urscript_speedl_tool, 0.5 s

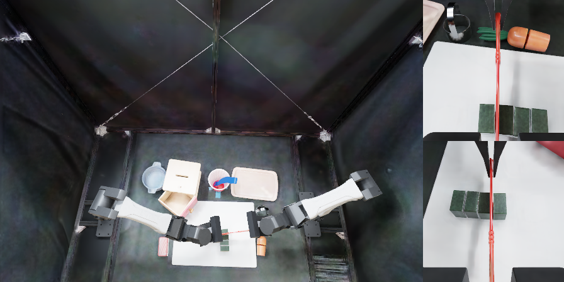R 190 1153 156, -63 77 -6, -10 0 99, 6. L 21 1175 138, 73 67 9, 13 0 -99, 4. Camera 1246, 1 90 44, 100 -1 0

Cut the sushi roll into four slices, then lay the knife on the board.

speedl(in_tool([0.000, -0.001, -0.001, 0.00, 0.00, 0.00]), a=5) # right
rq_move(255) # right
speedl(in_tool([0.001, 0.000, -0.001, -0.03, -0.01, 0.00]), a=5) # left
rq_move(255) # left
